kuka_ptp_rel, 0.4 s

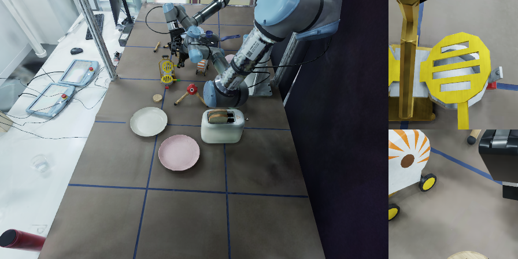R joints 49 -57 76 -57 148 -56, 515 -190 95, -25 42 -87, 87 50 -1, 62. L joints -27 -144 -75 -112 -92 -80, 513 -68 88, 35 -22 -91, 4 -97 25, 16. Camera 371 1121 1008, 1 -57 -82, -100 -4 1

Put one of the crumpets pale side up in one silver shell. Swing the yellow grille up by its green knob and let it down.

R: PTP_REL {A1 -1.08, A2 6.14, A3 -7.03, A4 9.05, A5 -6.03, A6 18.86}
R: GRIP(21.6)
L: PTP_REL {A1 -0.44, A2 1.30, A3 -2.24, A4 0.96, A5 -0.39, A6 0.21}
L: GRIP(0.0)
